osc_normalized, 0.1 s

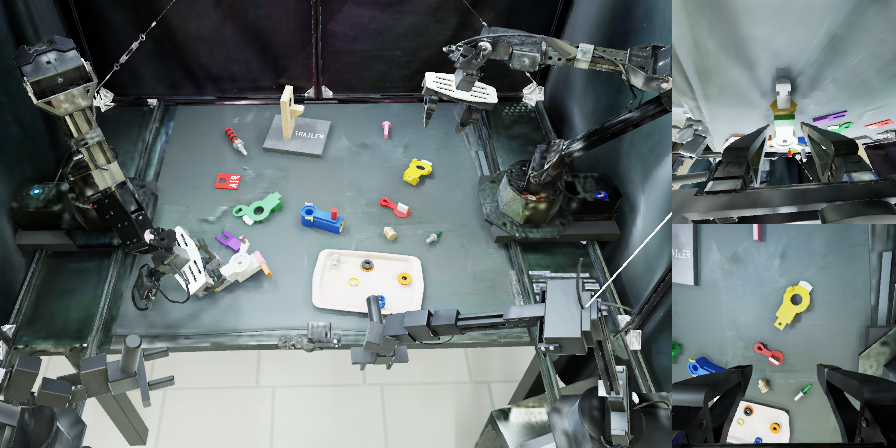R 82 -268 210, 11 23 -97, -6 -97 -24, 60. L -180 201 48, 26 -47 -84, 88 47 1, 46. Camera -883 -16 1017, 65 -2 -76, -2 -100 0

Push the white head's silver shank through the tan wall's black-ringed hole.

[0.000, 0.000, 0.000, 0.000, 0.000, 0.000, -1.00, -0.002, 0.000, -0.003, 0.000, 0.000, 0.000, -0.52]
